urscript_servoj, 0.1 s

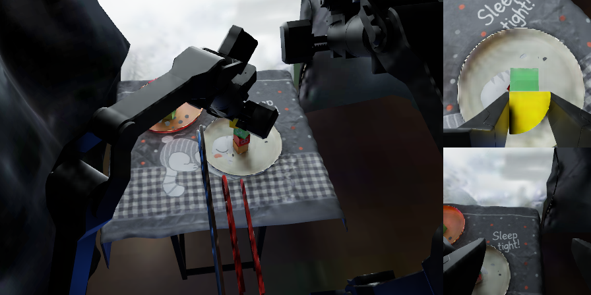R joints 4 79 91 -48 1 0, 389 -221 336, 81 5 -58, 7 -100 1, 70. L joints -39 122 111 -50 -1 -1, 410 -81 133, 38 -30 -87, -62 -79 0, 24. Camera -128 -1 710, 62 -5 -78, -9 -100 -1
servoj([0.0738, 1.3713, 1.5902, -0.8391, 0.0122, -0.0038]) # right
rq_move(47) # right
servoj([-0.6812, 2.1302, 1.9350, -0.8725, -0.0107, -0.0114]) # left
rq_move(183) # left

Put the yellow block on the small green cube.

rq_move(48) # right
servoj([-0.6801, 2.1839, 2.0079, -0.8896, -0.0056, -0.0025]) # left
rq_move(215) # left
